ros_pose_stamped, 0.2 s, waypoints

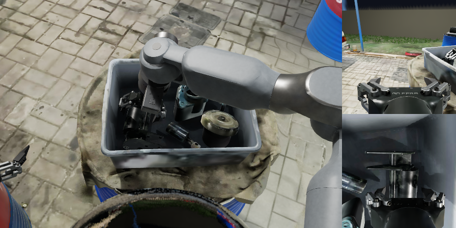R 562 40 43, 16 22 -96, 13 96 24, 85. L 424 338 148, 92 -27 -28, -27 -96 1, 102. Camera -1 4 848, 58 -6 -81, -3 -100 5
right_pose: {position: {x: 0.5621, y: 0.0396, z: 0.0429}, orientation: {x: 0.076, y: 0.988, z: 0.116, w: 0.073}}
right_gripper: {position: 0.0852}
left_pose: {position: {x: 0.4238, y: 0.3379, z: 0.1483}, orientation: {x: 0.792, y: -0.107, z: 0.594, w: 0.088}}
left_gripper: {position: 0.1018}

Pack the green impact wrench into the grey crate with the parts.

right_pose: {position: {x: 0.5639, y: 0.0422, z: 0.0287}, orientation: {x: 0.078, y: 0.988, z: 0.115, w: 0.071}}
right_gripper: {position: 0.0800}
